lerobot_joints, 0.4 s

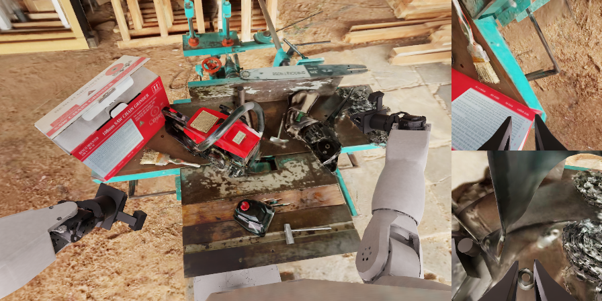R joints -14 -9 -36 73 33 -26 60, 630 -518 75, 72 23 -65, 25 -97 -7, 14. L joints 39 85 -82 -127 -29 24 35, 390 327 154, 46 -9 -88, -76 48 -44, 21. Torso joints -38. Base. Head -8 61. Camera 168 54 788, 47 -6 -88, -13 -99 0
{"right_j1.pos": -13.8, "right_j2.pos": -8.6, "right_j3.pos": -36.1, "right_j4.pos": 72.8, "right_j5.pos": 33.5, "right_j6.pos": -25.7, "right_j7.pos": 60.1, "right_grip.pos": 16, "left_j1.pos": 38.9, "left_j2.pos": 85.2, "left_j3.pos": -81.6, "left_j4.pos": -127.0, "left_j5.pos": -29.3, "left_j6.pos": 23.9, "left_j7.pos": 34.7, "left_grip.pos": 23, "t1.pos": -38.1, "forward.pos": 0.0, "left.pos": 0.0, "turn_left.pos": 0.0, "pan.pos": -8.1, "tilt.pos": 61.3}

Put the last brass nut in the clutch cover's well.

{"right_j1.pos": -6.4, "right_j2.pos": -12.4, "right_j3.pos": -28.9, "right_j4.pos": 84.9, "right_j5.pos": 36.7, "right_j6.pos": -33.7, "right_j7.pos": 69.1, "right_grip.pos": 0, "left_j1.pos": 38.9, "left_j2.pos": 85.2, "left_j3.pos": -81.6, "left_j4.pos": -127.0, "left_j5.pos": -29.3, "left_j6.pos": 23.9, "left_j7.pos": 34.7, "left_grip.pos": 25, "t1.pos": -38.1, "forward.pos": 0.0, "left.pos": 0.0, "turn_left.pos": 0.0, "pan.pos": -8.1, "tilt.pos": 61.4}
